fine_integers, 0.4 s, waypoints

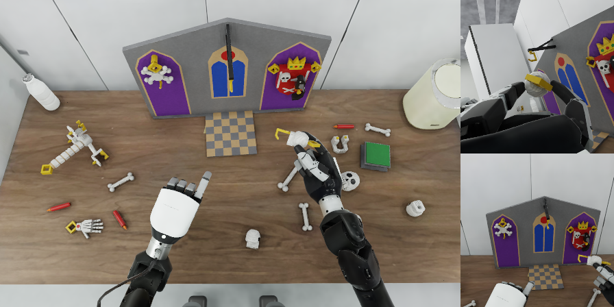R 469 -165 200, 50 75 44, 86 -37 -34, 35, tips -9 127 179, -7 183 173, -12 129 110, -34 125 105, -51 127 109. L 382 71 146, 67 -35 -66, 41 -57 72, 58, tips 57 115 171, 52 195 164, 41 131 105, 62 128 97, 78 128 96. Camera 149 0 849, 41 0 -91, -1 -100 0
46876,-16515,19959,-11989,-3702,-15673,3478,-947,12748,17887,-665,18303,17306,-1226,12904,11042,-3410,12528,10500,-5079,12697,10889,38177,7060,14608,22227,8985,7093,5834,5671,11480,17137,5225,19518,16411,4055,13134,10502,6210,12804,9702,7793,12805,9585

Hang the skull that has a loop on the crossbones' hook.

43905,-7377,15086,-10580,176,-12313,0,-954,12705,17897,-663,18297,17305,-1226,12904,11034,-3410,12528,10500,-5079,12697,10889,38152,7049,14607,22228,8985,7092,5607,5675,11457,17138,5231,19542,16409,4055,13134,10502,6210,12804,9702,7793,12805,9584
